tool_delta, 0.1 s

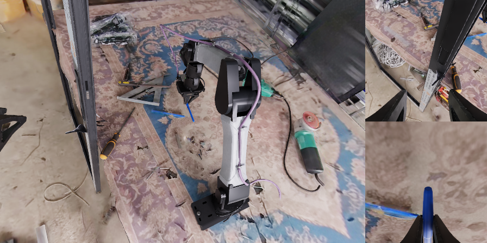R 148 627 481, 5 99 -15, 96 -1 28, 8. L -273 378 197, 29 57 77, 94 -2 -34, 39. Camera 675, 17 84 51, 98 -20 0

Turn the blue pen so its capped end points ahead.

R503497514499500488492 L500500500500500500499
